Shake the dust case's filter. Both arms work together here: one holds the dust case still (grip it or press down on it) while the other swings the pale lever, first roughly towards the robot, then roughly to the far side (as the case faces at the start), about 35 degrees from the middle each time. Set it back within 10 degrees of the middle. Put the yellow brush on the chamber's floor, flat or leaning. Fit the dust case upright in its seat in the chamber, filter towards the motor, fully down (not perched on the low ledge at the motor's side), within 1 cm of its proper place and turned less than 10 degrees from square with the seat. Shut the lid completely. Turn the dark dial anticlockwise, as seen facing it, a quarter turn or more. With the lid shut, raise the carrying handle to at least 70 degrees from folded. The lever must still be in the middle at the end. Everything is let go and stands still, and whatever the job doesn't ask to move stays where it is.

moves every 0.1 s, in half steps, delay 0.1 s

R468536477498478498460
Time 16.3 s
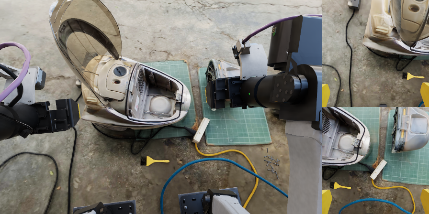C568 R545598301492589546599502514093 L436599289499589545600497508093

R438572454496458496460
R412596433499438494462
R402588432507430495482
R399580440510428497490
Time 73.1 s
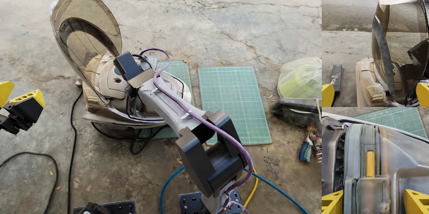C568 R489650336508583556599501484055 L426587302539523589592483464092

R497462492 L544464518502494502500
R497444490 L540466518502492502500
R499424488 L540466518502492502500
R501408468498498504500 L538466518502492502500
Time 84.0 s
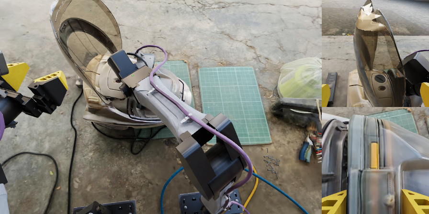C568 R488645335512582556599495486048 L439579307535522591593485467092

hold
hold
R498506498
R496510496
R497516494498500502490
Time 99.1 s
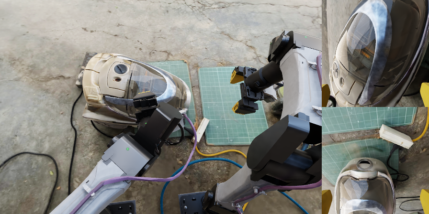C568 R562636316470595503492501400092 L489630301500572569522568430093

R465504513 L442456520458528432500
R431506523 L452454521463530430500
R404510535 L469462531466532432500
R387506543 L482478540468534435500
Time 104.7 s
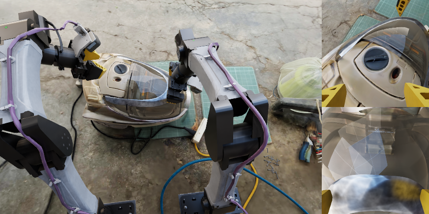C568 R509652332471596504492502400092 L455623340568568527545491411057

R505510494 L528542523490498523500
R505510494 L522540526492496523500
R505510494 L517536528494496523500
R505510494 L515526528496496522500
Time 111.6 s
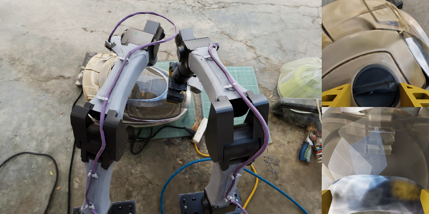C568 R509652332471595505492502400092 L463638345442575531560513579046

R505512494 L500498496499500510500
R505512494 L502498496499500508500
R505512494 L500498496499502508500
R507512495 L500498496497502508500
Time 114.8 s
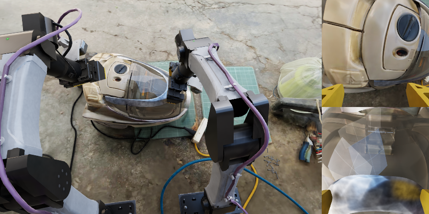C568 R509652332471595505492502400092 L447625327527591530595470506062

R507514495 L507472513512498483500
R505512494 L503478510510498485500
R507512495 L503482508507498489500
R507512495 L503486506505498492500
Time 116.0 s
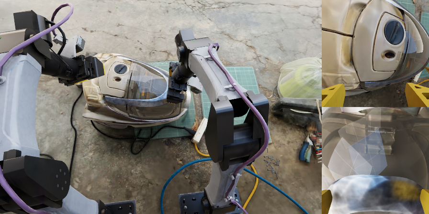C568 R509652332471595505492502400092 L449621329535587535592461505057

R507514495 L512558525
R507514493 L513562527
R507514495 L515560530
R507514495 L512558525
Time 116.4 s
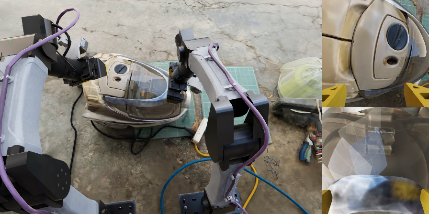C568 R509652332471595505492502400092 L450626331535587535592461505057

R507514495 L508554521
R505512494 L504550517
R507514495 L505546515
R507514495 L505546511
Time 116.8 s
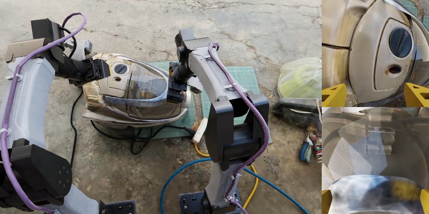C568 R509652332471595505492502400092 L451630333535586536592460505057

R507514493 L505548509
R507514495 L504550504
R507514495 L504550504
R507514495 L502542504
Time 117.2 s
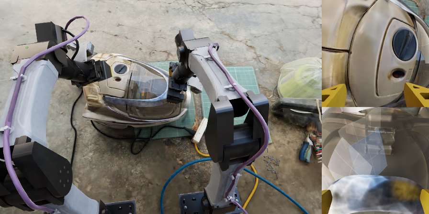C568 R509652332471595505492502400092 L452633333536586536592460505057

R505514494 L502534504
R507514495 L504530504
R507514493 L504530502497502506500
R507514493 L502532502495502506500
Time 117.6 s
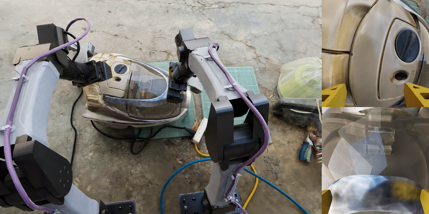C568 R509652332471595505492502400092 L451634334535586536592460505057

R507514493 L502530500495502506500
R507514495 L500526500
R507514495 L498518500
R505512494 L498510502
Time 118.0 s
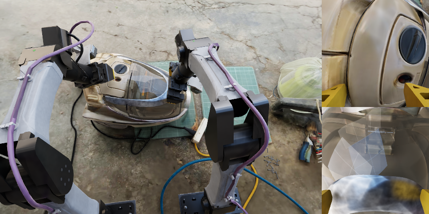C568 R509652332471595505492502400092 L452637334535587535592461505057

R507514495 L498506502
R507514495 L504504500
R507514493 L508502501
R507514493 L512496499
R507514495 L514490497
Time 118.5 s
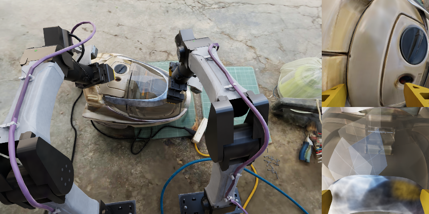C568 R509652332470595505492502400092 L453637334534588535592462505057

R507514493 L512482497
R505512492 L514474497
R505512492 L518462496
R505512494 L524452496
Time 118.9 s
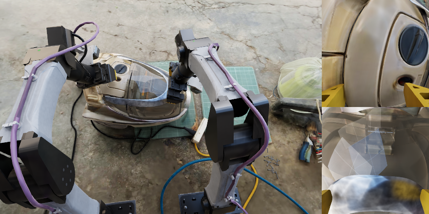C568 R509652332470595505492502400092 L453638334532588534593464506057

R505512494 L533442493
R507512495 L539436492503502494500
R507512495 L549434491503502492500
R507514493 L557432488503504490500
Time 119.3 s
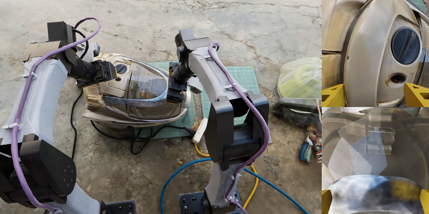C568 R509652332470595505492502400092 L454634334529589534594466507057

R507514493 L570432485503504490500
R507514493 L580432484503506488500
R507514493 L592438481503506486500
R507514493 L599442477504508482500
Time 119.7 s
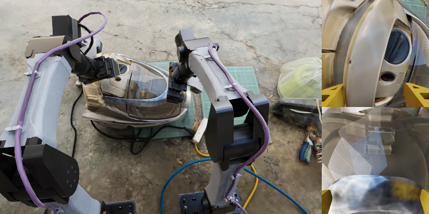C568 R509652332470595505492502400092 L458631335525590534595470509057

R505514492 L583448474504508482500
R507512495 L555448475503502486500
R505512494 L534452479505498490500
R505512492 L530454479505498490500
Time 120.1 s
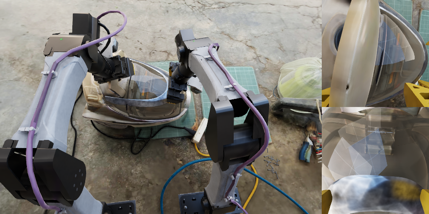C568 R509652332470595505492502400092 L469630334530590532594466506057

R505512494 L530456479505500492500
R505514492 L528458481507500493500
R505514492 L526462482507500495500
R505514492 L524464482507500495500
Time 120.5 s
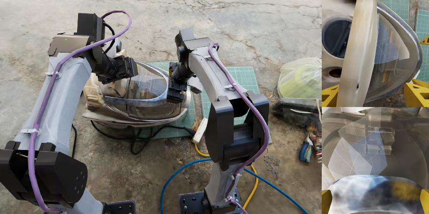C568 R509652332470595505492502400092 L473629333531589532593465506057

R505514492 L523462486509500495500
R505512492 L517462488509500495500
R505512492 L509458491509498495500
R505512494 L509458491509500495500
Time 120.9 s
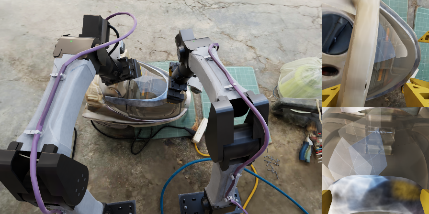C568 R509652332470595505492502400092 L475630332532590531593465507057

R505512494 L509458491509500495500
R505512492 L509458491509500495500
R505512492 L509458491509500495500
R505514492 L509460491508500497500
R507514493 L509464491508502497500
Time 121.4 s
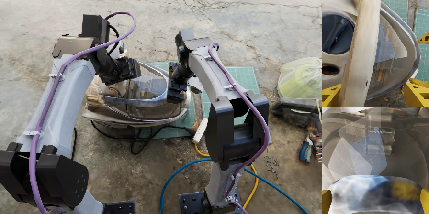C568 R509652332470595505492502400092 L475628332531589533593465507057

R505512494 L511476491505504494500
R505512494 L513490493501504494500
R505512494 L515498495499504494500
R505512494 L515498495499504494500
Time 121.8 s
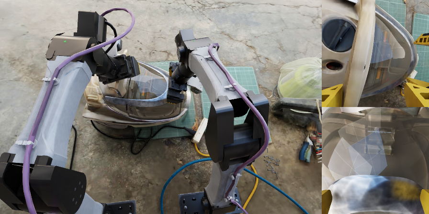C568 R509652332471595505492502400092 L474625331530588536594465507057

R505512494 L515498495499504494500
R505512494 L502488496499504494500
R505512494 L490480499499504494500
R505512494 L480454496499504494500
R505512494 L470430495498504496500
R505490494 L457424488500502502500
R505466494 L440446476495500510500
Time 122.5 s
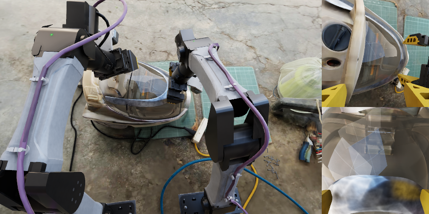C568 R509652332471595505492502400092 L475614331536585539592460503057

R505444494 L407486449488494525500
R507424495 L382500430491490533500
R531420475501486494500 L368498413496488542500
R555428453501476488500 L359496402501488550500
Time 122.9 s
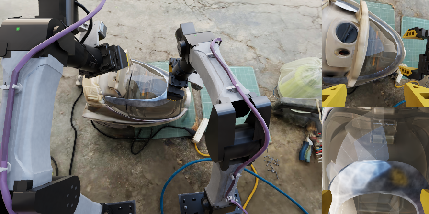C568 R509646333470595506492504400092 L467606324534585540592462503057

R579430429504462484500 L354498405503486555500
R598416423512454483500 L352506409501486556500
R609412416516448481500 L350512413497486556500
R609418412516444479500 L350512415497486556500
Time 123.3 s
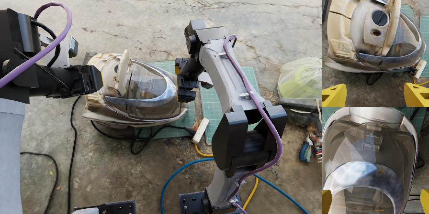C568 R518639327475597504507506400092 L452601308518586547597477505057

R605428412514440479500 L385516443494490546500
R603434410512440479500 L419520468491492533500
R603436412512440477500 L444522493488494525500
R601434409512438477500 L452530499484494521500
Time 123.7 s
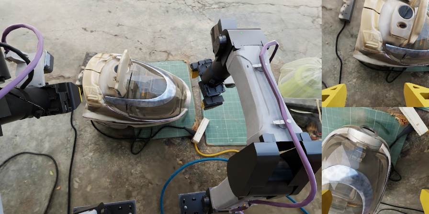C568 R533630317482598507530513406092 L441599300505586552599490507057

R569450430508452483500 L454530500486492519500
R539466450503466488500 L454530500486492517500
R515482465499478494500 L460528500487492515500
R509486473498486496500 L466522501489492511500
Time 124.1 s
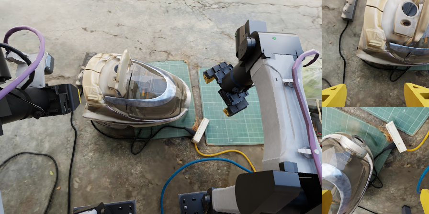C568 R544624310488599510548514413092 L439600299502587550600494507057

R508486475498490496500 L478514500493494509500
R506486477500492498500 L488504497495496506500
R506486478 L494500497
R504486484
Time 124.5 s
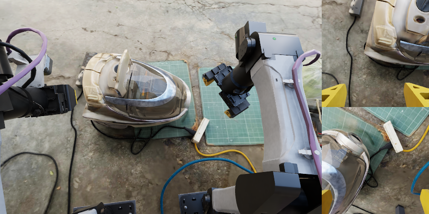C568 R544624308488599508552513416092 L435603300497589546600499510057

R505490492
R504498498
L502496500
R502502504 L502496500
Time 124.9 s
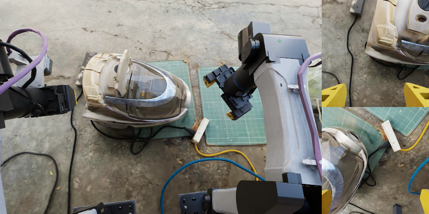C568 R544622306488599509553514417092 L435603299496589545599499510057

R500502504 L502496500
L502494502
L502494502
L502494502
L502494502
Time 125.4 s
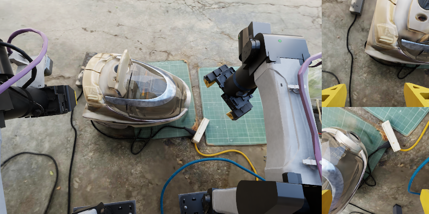C568 R544622306488599509553514416092 L435603299496589545599499510057

L500496500
hold
hold
hold
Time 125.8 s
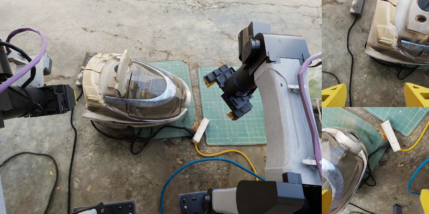C568 R544622306488599509553514416092 L435603299496589545599499510057

hold
hold
hold
hold
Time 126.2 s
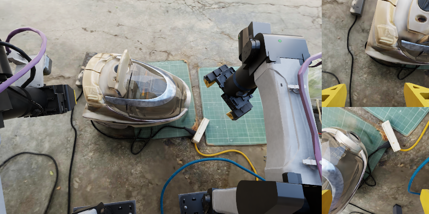C568 R544622306488599509553514416092 L435603299496589545599499510057

hold
hold
hold
hold
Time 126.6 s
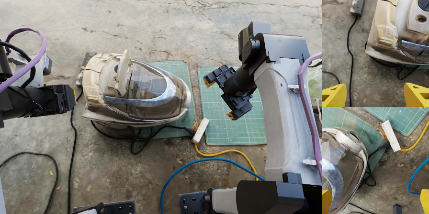C568 R544622306488599509553514416092 L435603299496589545599499510057

hold
hold
hold
hold
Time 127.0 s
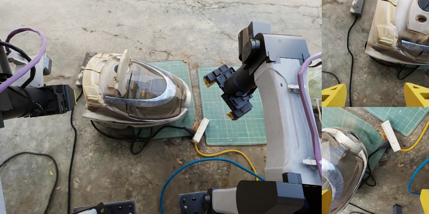C568 R544622306488599509553514416092 L435603299496589545599499510057

done
